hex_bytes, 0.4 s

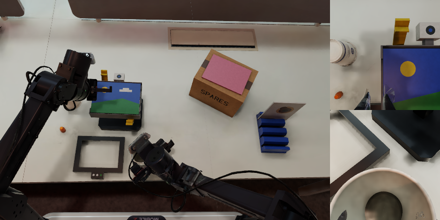R -26 886 237, -51 69 51, 69 -2 72, 69. L -192 745 399, 2 88 48, 100 -1 -2, 15. Camera 957, 5 91 41, 100 -6 0

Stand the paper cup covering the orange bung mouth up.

7E37FD81D8008008003D07F7809806800800800F5D
